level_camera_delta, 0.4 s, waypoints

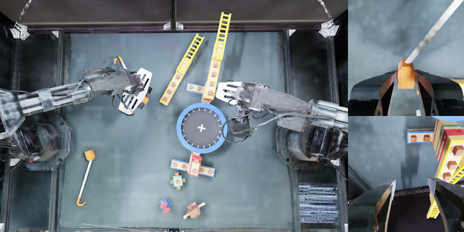R 188 682 152, 7 96 27, -98 1 21, 44. L -116 795 149, 3 100 -2, 46 1 89, 21. Camera 853, -1 99 11, 100 1 0

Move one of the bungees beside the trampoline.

R500500500500500500501 L552509460499481499479
